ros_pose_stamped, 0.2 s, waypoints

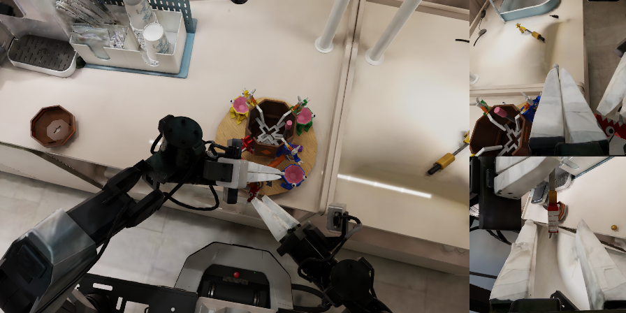R 274 -9 279, 63 77 -9, 34 -38 -86, 33. L 323 -16 314, 16 -95 -28, -95 -7 -29, 4. Camera 164 24 935, 27 5 -96, 17 -99 0
right_pose: {position: {x: 0.2740, y: -0.0085, z: 0.2790}, orientation: {x: -0.737, y: 0.060, z: -0.383, w: 0.554}}
right_gripper: {position: 0.0331}
left_pose: {position: {x: 0.3229, y: -0.0160, z: 0.3143}, orientation: {x: 0.522, y: -0.604, z: 0.514, w: 0.314}}
left_gripper: {position: 0.0041}

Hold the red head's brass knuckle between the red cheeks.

right_pose: {position: {x: 0.2838, y: 0.0038, z: 0.2801}, orientation: {x: -0.736, y: 0.058, z: -0.384, w: 0.554}}
right_gripper: {position: 0.0314}
left_pose: {position: {x: 0.3224, y: -0.0158, z: 0.3141}, orientation: {x: 0.520, y: -0.604, z: 0.516, w: 0.313}}
left_gripper: {position: 0.0000}
